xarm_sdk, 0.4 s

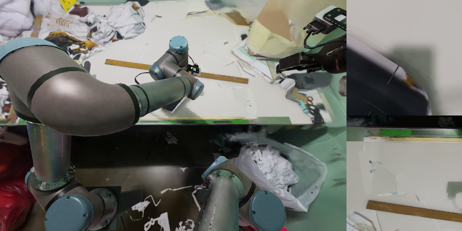R 378 -361 433, 48 0 -88, 0 100 1, 87. L 597 -76 43, 5 -12 -99, 84 -53 11, 10. Camera 77 -1 771, 42 -3 -91, -2 -100 2
right.set_servo_cartesian([378.3, -360.5, 433.2, 179.6, 28.4, 179.8])
right.set_gripper_position(842)
left.set_servo_cartesian([597.3, -76.4, 43.0, 173.9, 4.3, 57.3])
left.set_gripper_position(95)

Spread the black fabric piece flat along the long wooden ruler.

right.set_servo_cartesian([378.4, -360.6, 433.4, 179.7, 28.4, 179.8])
right.set_gripper_position(850)
left.set_servo_cartesian([580.7, -40.7, 114.2, 138.3, 21.5, 46.0])
left.set_gripper_position(2)
